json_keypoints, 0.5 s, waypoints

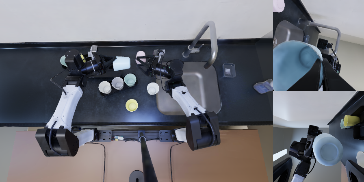R 378 -22 267, 32 95 -1, -2 0 -100, 75. L 393 101 282, 44 -88 -20, 19 -12 97, 5. Camera 89 -20 875, 23 1 -97, 0 -100 -2
{"right": {"points": [338.7, -135.7, 268.7, 378.7, -21.9, 314.7, 376.4, -22.3, 219.9]}, "left": {"points": [339.6, 206.3, 305.5, 395.2, 99.8, 294.1, 390.3, 102.7, 270.0]}}

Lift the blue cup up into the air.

{"right": {"points": [339.8, -135.6, 268.9, 379.7, -22.0, 315.8, 378.0, -22.3, 220.2]}, "left": {"points": [334.1, 206.4, 316.5, 387.9, 99.0, 307.7, 385.5, 101.2, 288.0]}}
